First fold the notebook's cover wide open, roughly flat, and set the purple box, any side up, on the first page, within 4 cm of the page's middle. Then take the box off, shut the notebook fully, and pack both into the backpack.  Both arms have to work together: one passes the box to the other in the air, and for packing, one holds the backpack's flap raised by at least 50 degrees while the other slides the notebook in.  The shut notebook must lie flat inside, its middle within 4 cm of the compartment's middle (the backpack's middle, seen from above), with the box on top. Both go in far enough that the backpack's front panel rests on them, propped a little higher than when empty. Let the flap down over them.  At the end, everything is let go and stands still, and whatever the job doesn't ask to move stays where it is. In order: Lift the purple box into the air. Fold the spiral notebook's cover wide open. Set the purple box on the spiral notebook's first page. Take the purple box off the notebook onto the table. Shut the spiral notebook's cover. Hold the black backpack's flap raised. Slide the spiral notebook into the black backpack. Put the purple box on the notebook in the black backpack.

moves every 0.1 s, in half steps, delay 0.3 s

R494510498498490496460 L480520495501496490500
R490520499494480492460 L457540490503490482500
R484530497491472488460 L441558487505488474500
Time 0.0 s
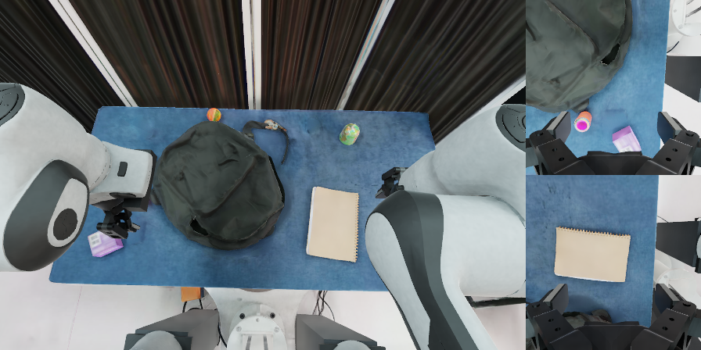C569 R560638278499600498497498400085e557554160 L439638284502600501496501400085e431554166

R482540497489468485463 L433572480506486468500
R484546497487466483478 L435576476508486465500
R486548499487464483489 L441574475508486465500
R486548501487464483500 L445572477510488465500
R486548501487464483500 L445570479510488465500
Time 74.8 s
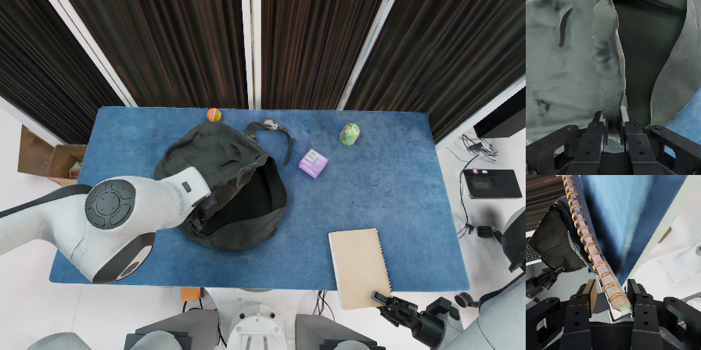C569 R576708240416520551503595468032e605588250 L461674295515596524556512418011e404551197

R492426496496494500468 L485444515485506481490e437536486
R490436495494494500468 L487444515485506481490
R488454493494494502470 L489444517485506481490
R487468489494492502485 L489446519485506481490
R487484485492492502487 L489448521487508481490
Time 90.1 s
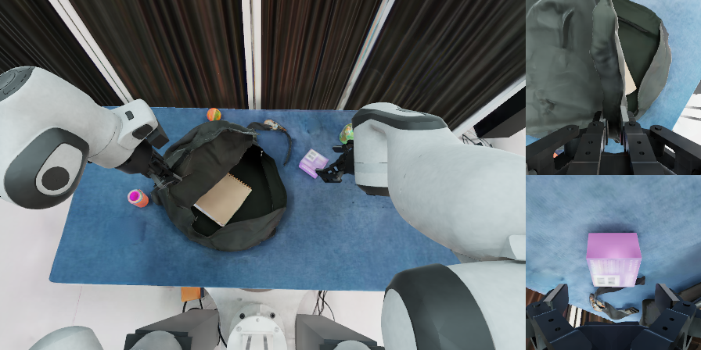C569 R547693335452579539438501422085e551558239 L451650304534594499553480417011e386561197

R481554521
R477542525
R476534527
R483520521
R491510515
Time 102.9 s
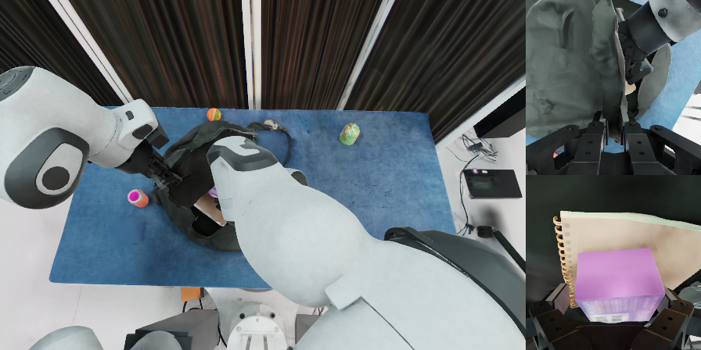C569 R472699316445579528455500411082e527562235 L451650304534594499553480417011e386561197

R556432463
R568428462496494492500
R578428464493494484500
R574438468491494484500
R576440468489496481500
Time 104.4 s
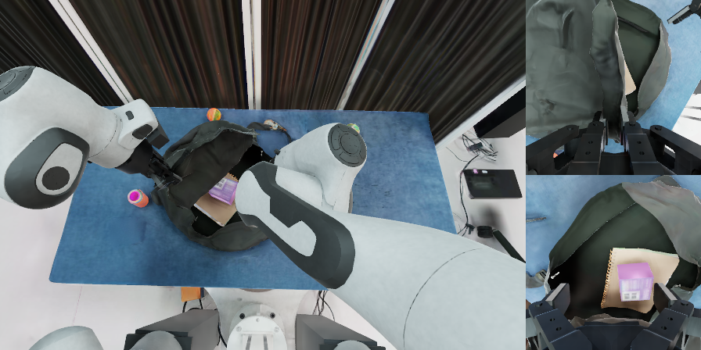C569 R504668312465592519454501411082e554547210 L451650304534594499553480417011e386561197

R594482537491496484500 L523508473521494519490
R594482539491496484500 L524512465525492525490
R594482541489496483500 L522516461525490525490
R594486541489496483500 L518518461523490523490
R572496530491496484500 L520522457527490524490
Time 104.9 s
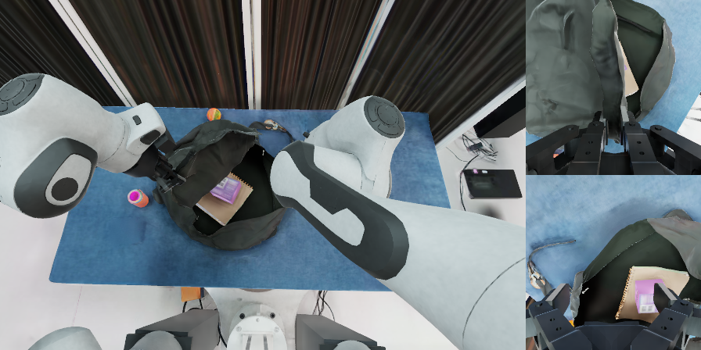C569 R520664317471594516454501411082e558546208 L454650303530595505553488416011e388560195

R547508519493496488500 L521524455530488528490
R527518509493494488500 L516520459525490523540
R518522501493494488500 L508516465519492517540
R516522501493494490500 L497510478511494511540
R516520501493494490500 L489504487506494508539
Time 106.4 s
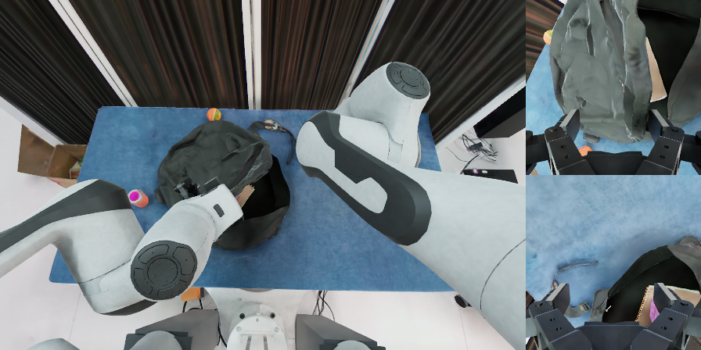C569 R533662324478597510456500410082e558547212 L468658292492586551552547428068e408553180

R500496496 L520556471522504535500
R500496496 L520540465518502527500
R500496496 L520508461513500517517
R500496496 L518482463511500511517
R500498496 L508472471508496506516
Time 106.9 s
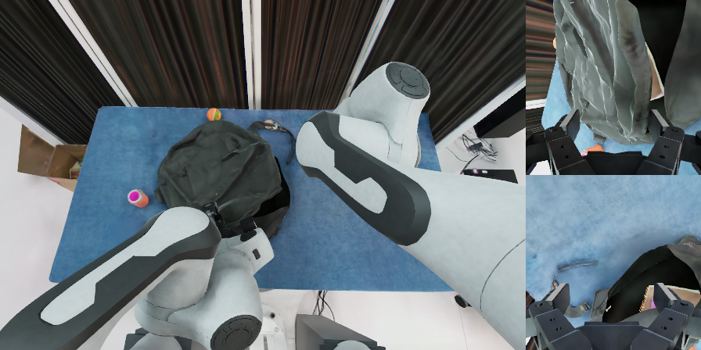C569 R533662324478597510456500410082e558547212 L475669285478574564535567435068e422548185

R500500496 L497460482508496504500
R500502496 L486454493508498504500
R502502496 L480452497508498506500e444518461
R502502496 L478454499506498506500e444518465
R502502496 L478460495506498504500
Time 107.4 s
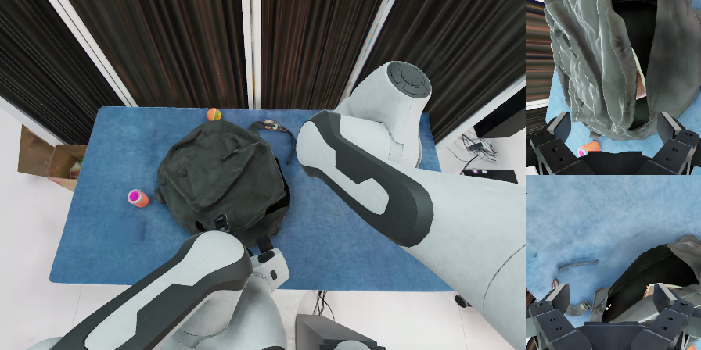C569 R533661324478597511456500410082e558547212 L480669278476572566532570436085e423548186

L478466495
L476470495
L474472495
L472478496502496504500
L472484496
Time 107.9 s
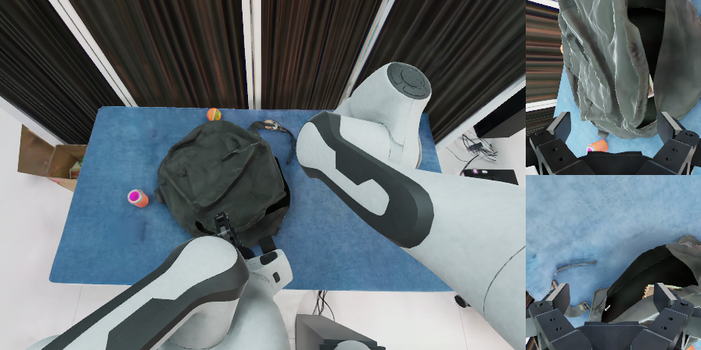C569 R533661323478597510456500410082e558547212 L481663278476570567531571437085e417549183

L472488496
L474492495
L474494495
L478496495
L484496497
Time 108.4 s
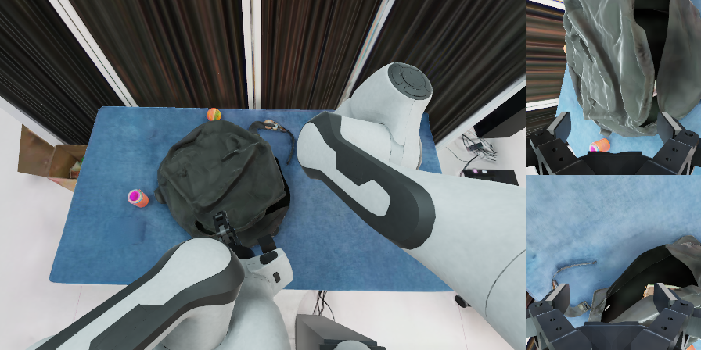C569 R533661323478597510456500410082e558547211 L481660278476570567532571437085e415550181

L490496497
L496498498
L500498500
hold
L504502502
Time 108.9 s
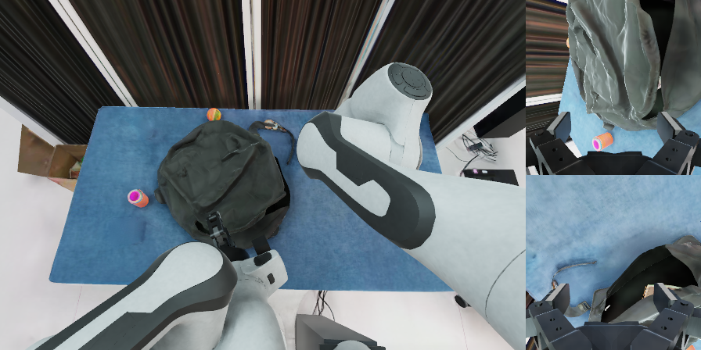C569 R533661323478597510456500410082e558547211 L478660277474569567531572438085e412552179

L504502502
L504502502
L504502502
L504502502
L504502502
L504502502
L504502502
L502502502
L502502502
L502502502
L502502502
L502502502
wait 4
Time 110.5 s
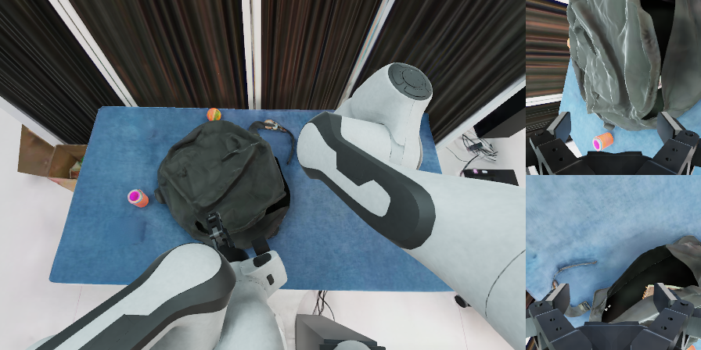C569 R534661323478597511456500410082e558547211 L478659277474569568531572438085e412552178

hold
hold
hold
hold
hold
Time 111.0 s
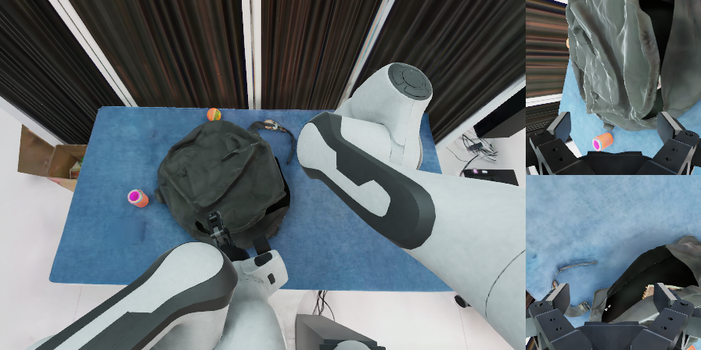C569 R534661323478597511456500410082e558547211 L478660277474569567531572438085e412551179

hold
hold
hold
hold
hold
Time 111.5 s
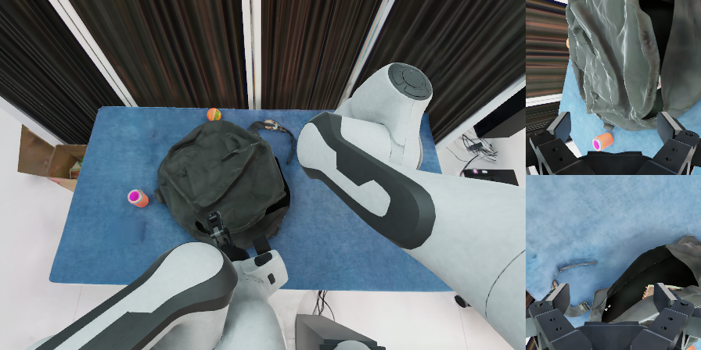C569 R534661323478597511456500410082e558547211 L478660277474569567531572438085e412551179

hold
hold
hold
hold
hold
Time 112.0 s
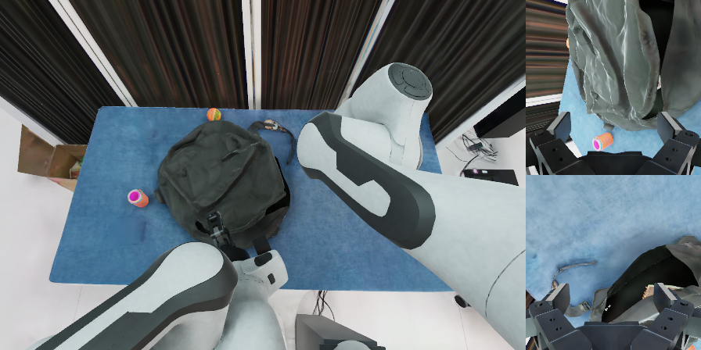C569 R534661323478597511456500410082e558547211 L478660277474569567531572438085e412551179

done
